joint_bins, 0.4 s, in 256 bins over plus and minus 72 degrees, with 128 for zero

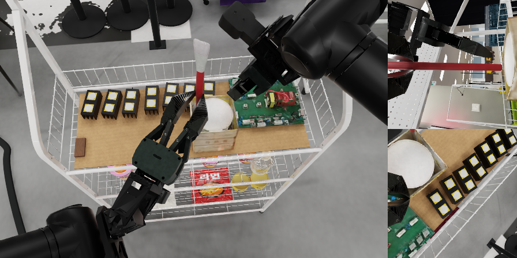R joints -73 -15 66 -60 -47 74 21, 620 -69 146, 27 27 -93, 72 -70 0, 0. L joints -61 46 -111 -100 -129 42 -37, 534 28 270, 81 -56 16, 57 82 0, 12. Camera 235 62 775, 42 -4 -91, -9 -100 0

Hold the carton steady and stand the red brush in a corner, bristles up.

128 130 130 133 130 124 130 1 129 127 128 130 130 129 130 0
